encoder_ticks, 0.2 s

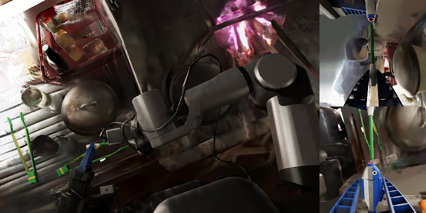R joints -83 -35 75 -111 106 -73 103, 283 45 122, 4 24 -97, 99 -14 0, 46. L joints 30 16 6 -101 -46 -50 124, 303 198 115, 83 -55 1, 0 0 -100, 13. Camera 183 9 1001, 19 -7 -98, -32 -95 0
1106,1645,2904,783,3254,1215,3221,46,2384,2231,2111,900,1522,1474,3463,13

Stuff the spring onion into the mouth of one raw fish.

1106,1645,2904,783,3254,1215,3221,1,2394,2237,2081,886,1534,1495,3482,0
